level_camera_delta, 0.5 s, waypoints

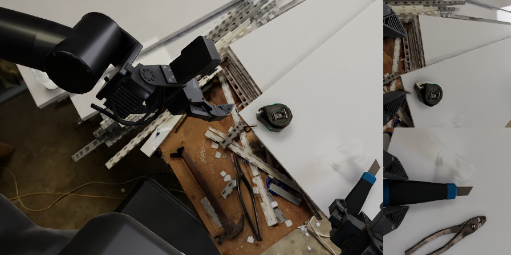R 364 744 -22, 36 86 35, 80 -10 -59, 41. L 67 649 240, 65 71 27, 38 0 -93, 84. Camera 943, 0 97 23, 100 0 0

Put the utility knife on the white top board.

R523519500499512500479 L500500500500500500499
